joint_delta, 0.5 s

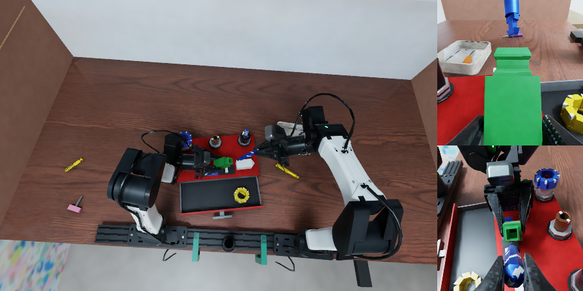R joints 7 89 67 -61 -65 -78, 266 -63 226, -5 90 -43, 100 1 -9, 14. L joints -9 104 24 45 77 34, 255 53 103, 6 -99 -14, -100 -6 0, 30. Camera -15 52 931, 38 1 -92, 7 -100 1

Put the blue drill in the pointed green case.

R508498459542447450486 L500500500500500500470
